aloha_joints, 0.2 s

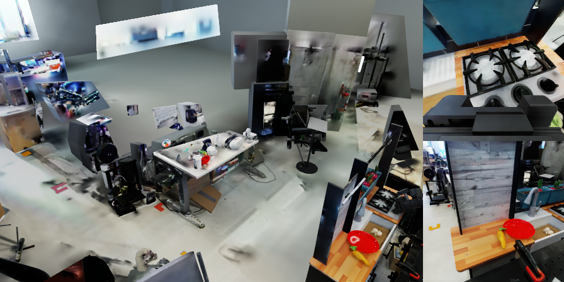R joints -50 163 116 -1 -22 -23, 429 -438 133, 69 -23 -69, -32 -95 -1, 33. Camera 295 1574 1551, 62 -62 -49, -71 -71 0
[-0.876, 2.845, 2.026, -0.022, -0.392, -0.395, 0.45]

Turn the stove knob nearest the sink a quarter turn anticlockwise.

[-0.933, 2.976, 2.324, -0.328, -0.660, -0.718, 0.30]
